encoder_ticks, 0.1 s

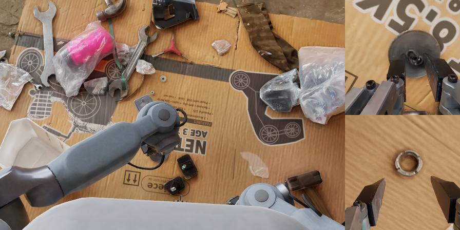R joints -66 47 -27 105 -58 -23 -63, 146 -165 55, -2 2 -100, 86 50 0, 54. L joints 42 -73 32 -75 -114 7 -72, 322 50 24, -1 3 -100, 50 -87 -3, 20. Camera 92 -1 1211, 27 1 -96, 5 -100 0
1292,2579,1739,3248,1390,1781,1327,54,2529,1222,2416,1197,753,2133,1225,20

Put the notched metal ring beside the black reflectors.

1291,2591,1737,3228,1389,1781,1337,55,2526,1230,2412,1172,745,2132,1204,20
